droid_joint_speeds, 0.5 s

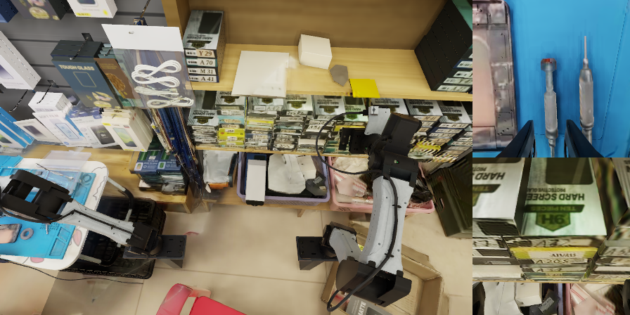R joints -19 52 65 -48 -14 -11, 276 -350 256, 82 -3 -57, -2 -100 1, 98. L joints 79 133 124 -66 -4 -15, 88 806 57, -1 27 -96, 100 7 1, 23. Camera -187 3 874, 52 2 -86, 1 -100 -1

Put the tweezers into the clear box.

[0.00, 0.00, 0.00, 0.00, 0.00, 0.00, 0.00, 0.06, -0.34, -0.49, 0.12, 0.19, 0.73, 0.77]
